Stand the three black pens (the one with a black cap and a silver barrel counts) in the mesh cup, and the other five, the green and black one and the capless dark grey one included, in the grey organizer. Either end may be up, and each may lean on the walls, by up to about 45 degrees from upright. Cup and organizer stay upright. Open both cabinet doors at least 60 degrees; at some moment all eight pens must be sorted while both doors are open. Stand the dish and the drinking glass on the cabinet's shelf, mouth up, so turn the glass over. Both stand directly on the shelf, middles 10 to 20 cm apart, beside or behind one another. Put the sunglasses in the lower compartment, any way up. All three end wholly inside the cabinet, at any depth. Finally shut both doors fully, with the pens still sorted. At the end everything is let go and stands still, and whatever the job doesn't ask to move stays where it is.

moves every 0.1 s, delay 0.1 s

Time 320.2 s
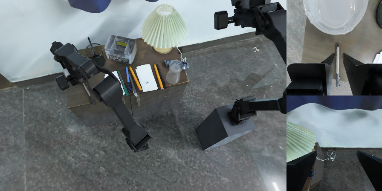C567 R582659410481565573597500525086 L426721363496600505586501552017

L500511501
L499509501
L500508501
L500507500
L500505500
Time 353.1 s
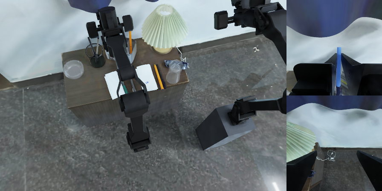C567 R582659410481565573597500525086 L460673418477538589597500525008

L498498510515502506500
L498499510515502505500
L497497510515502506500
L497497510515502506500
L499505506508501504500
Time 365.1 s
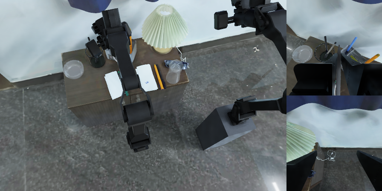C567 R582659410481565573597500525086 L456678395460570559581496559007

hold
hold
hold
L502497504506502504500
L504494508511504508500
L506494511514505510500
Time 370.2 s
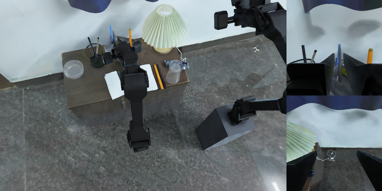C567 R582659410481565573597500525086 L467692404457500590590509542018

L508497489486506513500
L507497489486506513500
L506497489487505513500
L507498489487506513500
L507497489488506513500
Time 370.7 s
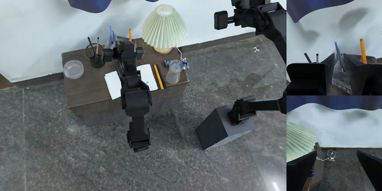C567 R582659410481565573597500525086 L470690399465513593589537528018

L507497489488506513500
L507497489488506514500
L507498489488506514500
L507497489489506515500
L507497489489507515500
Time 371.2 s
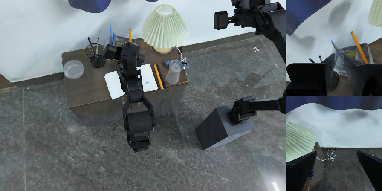C567 R582659410481565573597500525086 L474689393471525592579561509018

L507496489490507515500
L506496490490506515500
L506496490490506515500
L506497490490506515500
L505497490491506515500
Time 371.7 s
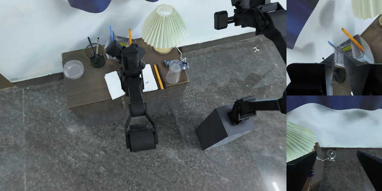C567 R582659410481565573597500525086 L477687388475534591560579487018

L505497490492506514500
L503497493495504510500
L503498494496504509500
L504498494495504510500
L504499494494504511500
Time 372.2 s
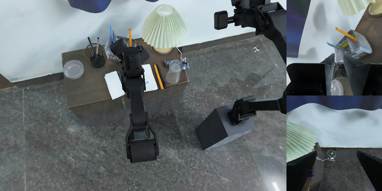C567 R582659410481565573597500525086 L479686384476538589542587474018

L503498495495504510500
L502499495496504509500
L502499495496504508500
L503499495496503507500
L502499497498502505500
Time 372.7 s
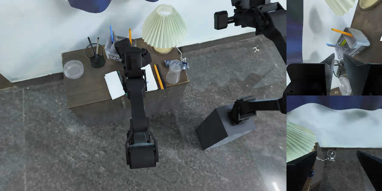C567 R582659410481565573597500525086 L480686382476541588528590466018

L502499498498502504500
L501499497497502506500
L501498496497502507500
L502499496497502507500
L502499497497503506500
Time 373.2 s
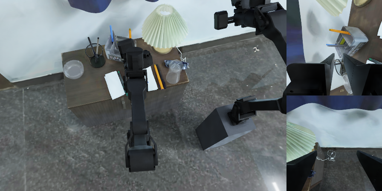C567 R582659410481565573597500525086 L481685380475542587518590461018

L502499496497503507500
L501498496497503507500
L502499496497503507500
L502499496497503507500
L502499497498502506500
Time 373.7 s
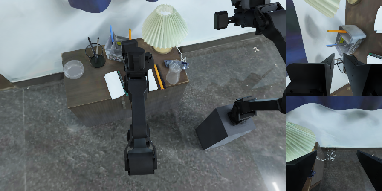C567 R582659410481565573597500525086 L482685378475544586504589455018

L501499498499501503500
hold
hold
hold
hold
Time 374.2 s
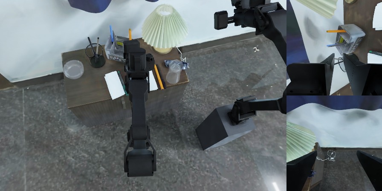C567 R582659410481565573597500525086 L482684377474544586500589454018

L504503500498502502500
L516514500492508506500
L531526499485515513500
L543536494478522519500
L552543487475529524500
L554545480473534528500
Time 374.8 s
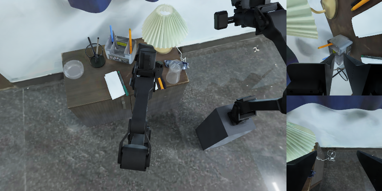C567 R582659410481565573597500525086 L495695375484559579471574439018

L552544472474538531500
L546540467476539531500
L538534465479538530500
L529527468483533526500
L520519474487526520500
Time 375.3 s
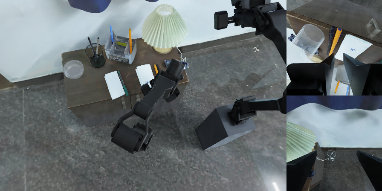C567 R582659410481565573597500525086 L517714359492582556410518460018

L511511484492516512500
L504504494497507505500
hold
hold
hold
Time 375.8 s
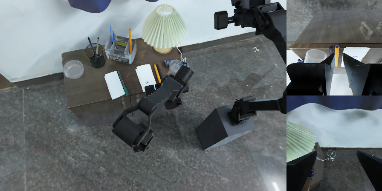C567 R582659410481565573597500525086 L521718354490586550402501478018

hold
L499504503
L498509506500499501500
L498511507
L498511507
L498510507
L499509506
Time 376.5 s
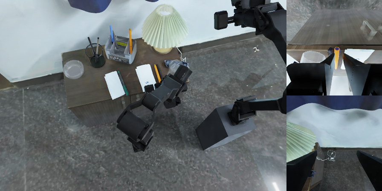C567 R582659410481565573597500525086 L520723357489586550403501477018

L499508505
L499507504
L499505503
L500504502
L499504501
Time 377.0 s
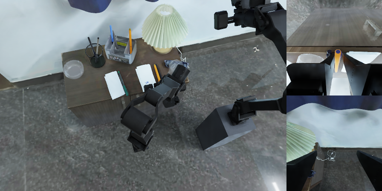C567 R582659410481565573597500525086 L519726359489586550403501477018

L499503501
L499502501
hold
L500501500500499500495
L500501500500499500495
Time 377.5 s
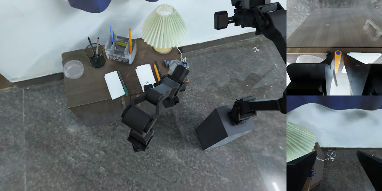C567 R582659410481565573597500525086 L519726359488586550403500477016

L500500501500499500495
L500500500500500500495
L500501500500500500495
L500501500500500500495
L499501500500500500509
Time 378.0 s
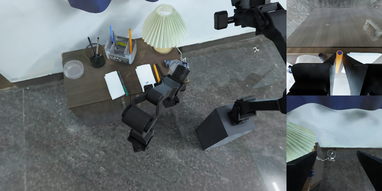C567 R582659410481565573597500525086 L519726359488586550403500476011

hold
hold
L500498500
L500494500
L500490501
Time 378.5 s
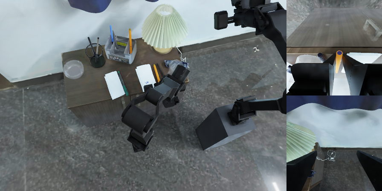C567 R582659410481565573597500525086 L519726359488586550403500476012

L500487501
L501487499504496495500
L503487497507492490500
L503487496509490487500
L503487496509490487500
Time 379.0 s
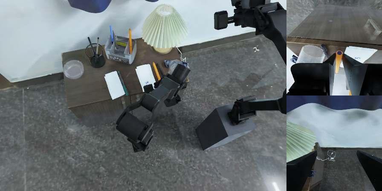C567 R582659410481565573597500525086 L520720358493583555406513468012

L503488496509491486500
L503487496509491486500
L502488496508491486500
L503487496507492485500
L501492498504495491500
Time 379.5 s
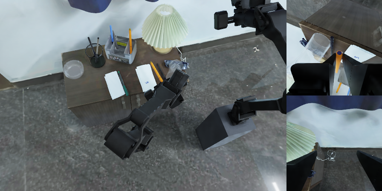C567 R582659410481565573597500525086 L522714356502575567418540458012

L501497499502498497500
hold
hold
hold
hold
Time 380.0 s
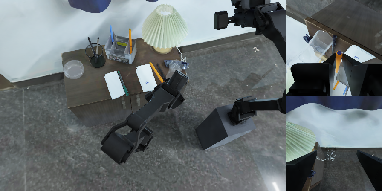C567 R582659410481565573597500525086 L522713356503573568420542457012

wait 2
L499497504500498498500
L497488513499493492500
L495476525499485483500
L490464536500478476500
L482454544501473470500
L473446548502471467500
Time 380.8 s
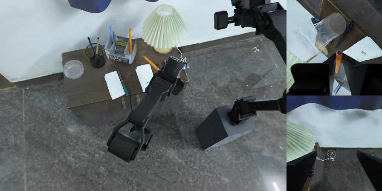C567 R582659410481565573597500525086 L518700370505572569451562439012

L463441548503470465500
L454439544505471465500
L448439538506472467500
L448444529506475470500
L453451520506480475500
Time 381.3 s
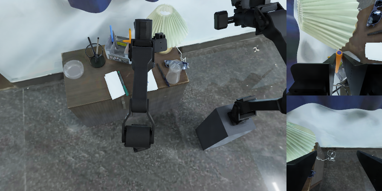C567 R582659410481565573597500525086 L496671391507562578526575439012

L462462513506485481500
L477477507504492489500
L491492503501497496500
L499498501
hold
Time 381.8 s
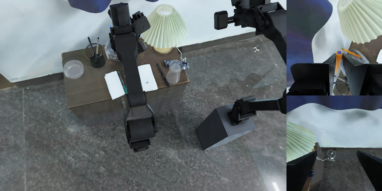C567 R582659410481565573597500525086 L486661395506557582548571448012

hold
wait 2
L497502504500496493500
L495505508499492486500
L493506510499489482500
L494506510499489482500
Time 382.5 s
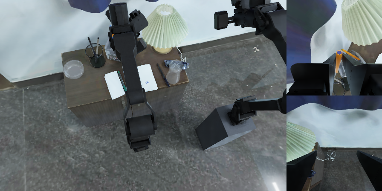C567 R582659410481565573597500525086 L484662398506557582562562452012

L493507510499490483500
L494507510500490483500
L495507510500490482500
L494507510499490482500
L494507510499490482500
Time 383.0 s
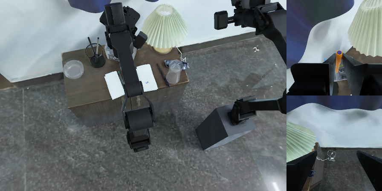C567 R582659410481565573597500525086 L482665402508556583583542464012

L494507511499490483500
L494506511499490483500
L494506510499491482500
L496509506499495489500
L499512502500498496500
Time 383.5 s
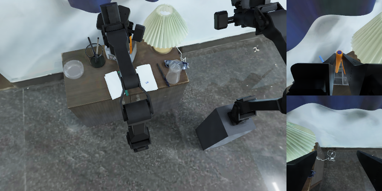C567 R582659410481565573597500525086 L478669408510555583597512480012

L500514500
L500515500
L500513500
L500514500
L500515501
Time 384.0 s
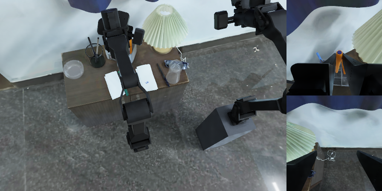C567 R582659410481565573597500525086 L478676407509555583597513480012

L500514501
L500514501
L500513500
L501514500
L500515500
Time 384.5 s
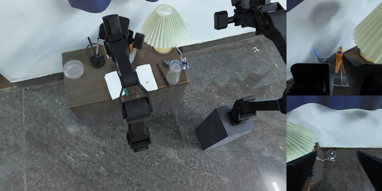C567 R582659410481565573597500525086 L478682408509555583597514480012

L500515500
L500514500
L501512500
L500511500
L500509500
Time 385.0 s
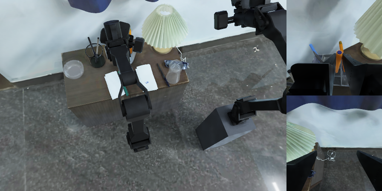C567 R582659410481565573597500525086 L478689407509555583597514480012

L500509500
L500505500500500500514
L500502500500500500508
hold
L500500500500500500495
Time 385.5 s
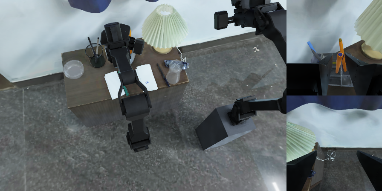C567 R582659410481565573597500525086 L478691407509555583597514480014

L500501500500500500506
hold
hold
hold
hold
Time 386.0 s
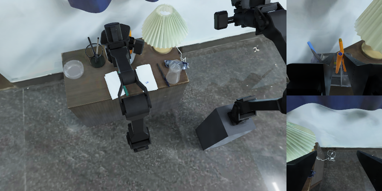C567 R582659410481565573597500525086 L478691407509555583597514480020

hold
L500497498
L499496496
L499495494
L500496494
L499496494
L500495495
L498496494496499498495
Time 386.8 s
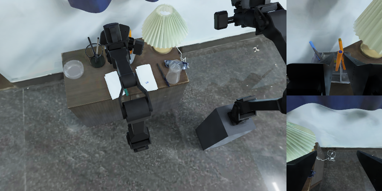C567 R582659410481565573597500525086 L478688405509555583597513480020

L499497494494497497495
L498497494493496496495
L499497495494497496500
L499497496496498497500
L499498497497498498500
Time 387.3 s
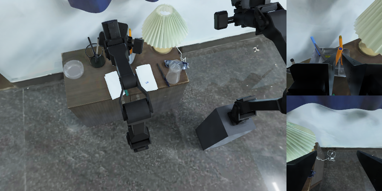C567 R582659410481565573597500525086 L477687402509562578598506484012

L500498497496497497500
L499498496495497497500
L499498496494497497500
L499498496494497497500
L499499497496498498500
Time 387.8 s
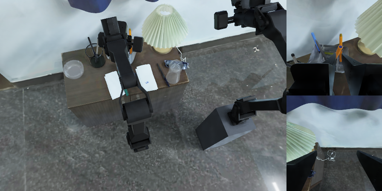C567 R582659410481565573597500525086 L477686401508568573599501488012

L499499496496497498500
L500498496496496498500
L500498496495495497500
L500498496494495497500
L499498497495496498500
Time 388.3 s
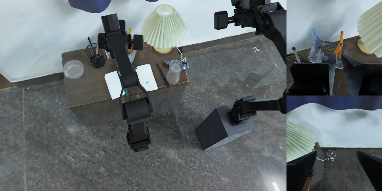C567 R582659410481565573597500525086 L477686399506573568600497494012

L500499498497498499500
hold
hold
hold
hold
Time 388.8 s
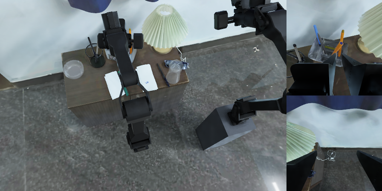C567 R582659410481565573597500525086 L477685399506575566600495497012

L495523490490493497500
L485571463468479494500
L479600434451468496500
L484580435457472500500
L492534466479487501500
L499506493496498500500
